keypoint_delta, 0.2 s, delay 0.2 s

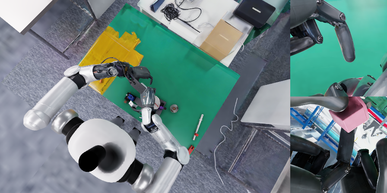R 25 824 149, 45 65 61, -32 -52 79, 13, tips 67 132 55, 53 122 139, 33 96 74, 11 104 76, -12 113 68. L 11 815 182, 31 81 -50, -95 20 -26, 42, tips 51 -123 97, 3 -141 151, -10 -96 73, -31 -98 75, -50 -97 68. Camera 1117, 1 99 13, 100 -1 0

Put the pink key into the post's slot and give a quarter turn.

R500500500497495508503505492t501500501i500501501 L497496509496502498506499501t500500500i500500500m500500500
